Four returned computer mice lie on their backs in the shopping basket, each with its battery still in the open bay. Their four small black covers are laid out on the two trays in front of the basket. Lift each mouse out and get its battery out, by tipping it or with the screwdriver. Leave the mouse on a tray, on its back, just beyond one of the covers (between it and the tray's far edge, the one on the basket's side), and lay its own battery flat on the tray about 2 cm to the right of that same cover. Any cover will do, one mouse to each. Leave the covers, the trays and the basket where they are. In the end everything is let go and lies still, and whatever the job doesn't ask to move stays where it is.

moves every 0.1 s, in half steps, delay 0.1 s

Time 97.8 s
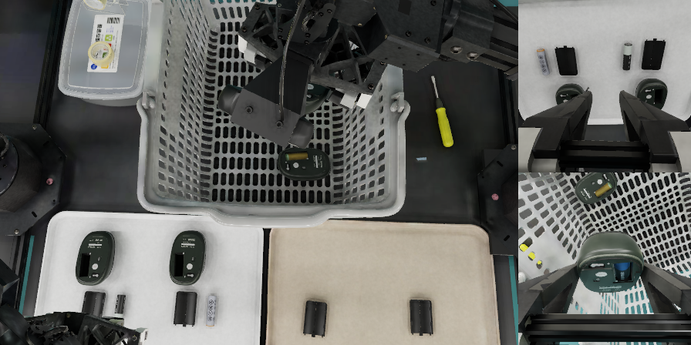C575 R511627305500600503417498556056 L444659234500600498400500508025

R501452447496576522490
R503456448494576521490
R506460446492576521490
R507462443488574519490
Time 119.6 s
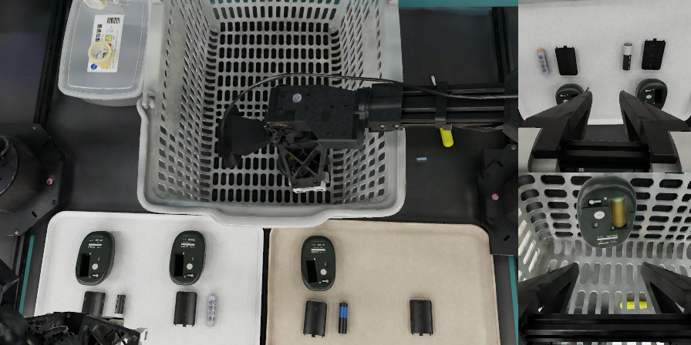C575 R519682301529596501497500600060 L444659234500600498400500508025

R507520494
R507514494
R507514494
R505514493
R507514494
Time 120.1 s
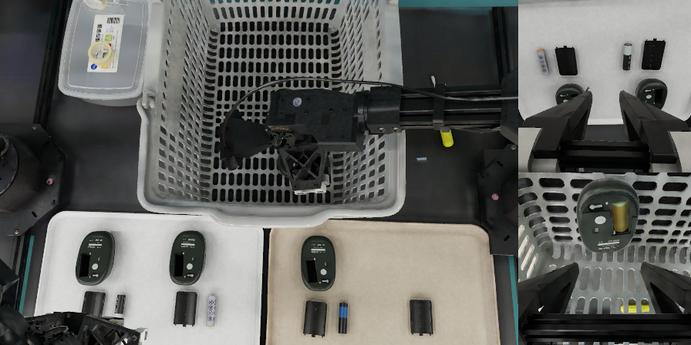C575 R519683301530595501497500600060 L444659234500600498400500508025

R504510495
R501506496
R503504499
hold
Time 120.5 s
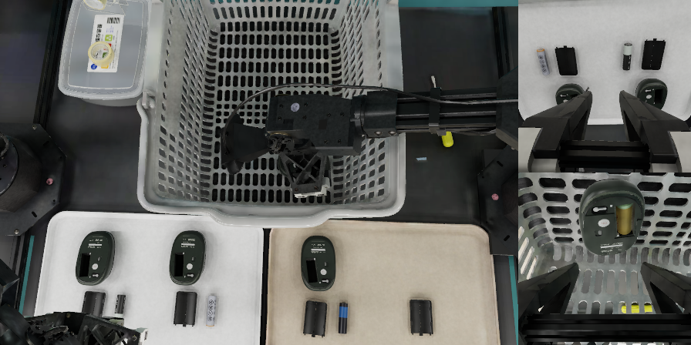C575 R520684301531595501496500600060 L444659234500600498400500508025

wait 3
R498508499
R497516501
R495528502
R495536502500502500500
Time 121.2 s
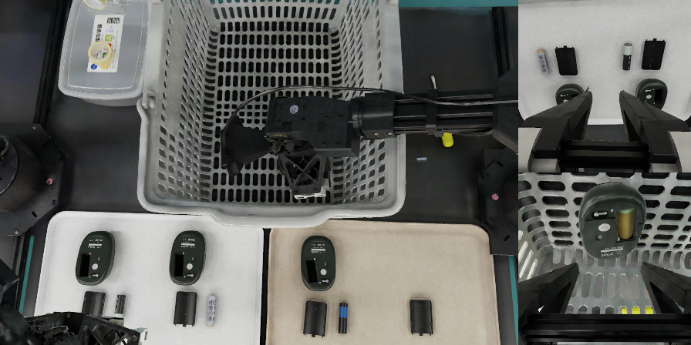C575 R520686301531595501496500600060 L444659234500600498400500508025

R490534503
R486530503
R478518502
R467506502
